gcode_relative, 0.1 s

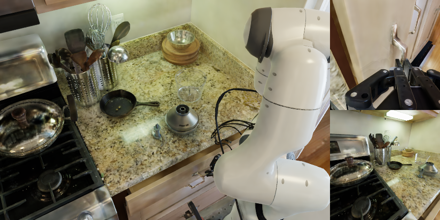R 256 -61 -105, 55 40 -73, -79 -4 -61, 11. Camera -168 362 859, 61 -32 -72, -47 -88 0

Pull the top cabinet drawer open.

G91 G1 X-0.8 Y0.1 Z-0.2 A0.0 B0.3 C-0.1 S0.2
